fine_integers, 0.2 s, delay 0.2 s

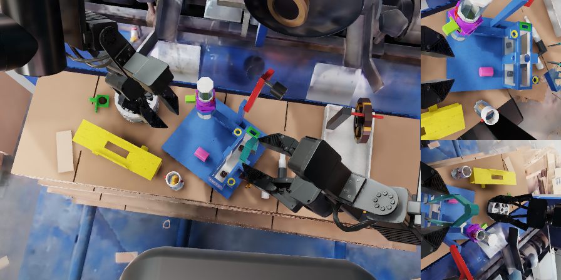R 288 -36 159, 35 63 -70, 91 -39 10, 45. L 372 153 37, -22 -41 -88, -88 48 0, 32. Camera 148 24 773, 25 4 -97, 16 -99 0
28792,-3643,15874,-21514,-14855,-9855,4474,37213,15323,3745,13788,-23222,3461,3227

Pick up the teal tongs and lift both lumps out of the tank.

27385,239,13693,-21881,-12969,-9692,4060,37195,15330,3731,13791,-23223,3459,3257
